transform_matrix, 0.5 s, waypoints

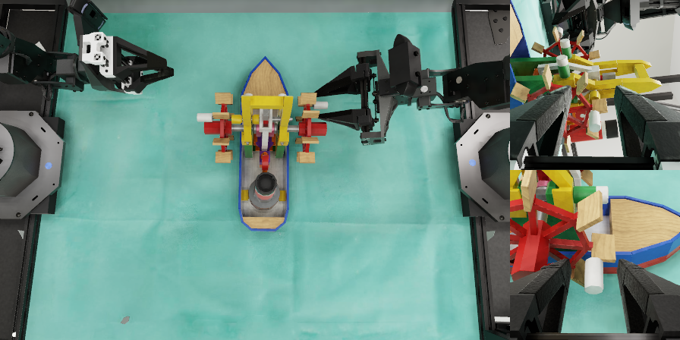R 98 -114 91, 1 94 -34, 100 -1 -1, 32. L 144 164 139, 1 -100 7, -8 7 99, 32. Camera -133 2 687, 19 1 -98, 1 -100 -1
right matrix: 0.009 1.000 0.007 0.098 0.342 -0.009 0.940 -0.114 0.940 -0.006 -0.342 0.091; gripper: 0.032
left matrix: 0.997 -0.082 0.012 0.144 0.017 0.069 -0.997 0.164 0.081 0.994 0.070 0.139; gripper: 0.032

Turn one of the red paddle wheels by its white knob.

right matrix: 0.005 1.000 0.007 0.098 0.343 -0.008 0.939 -0.115 0.939 -0.002 -0.343 0.085
left matrix: 0.997 -0.075 0.027 0.146 0.031 0.061 -0.998 0.167 0.073 0.995 0.063 0.139
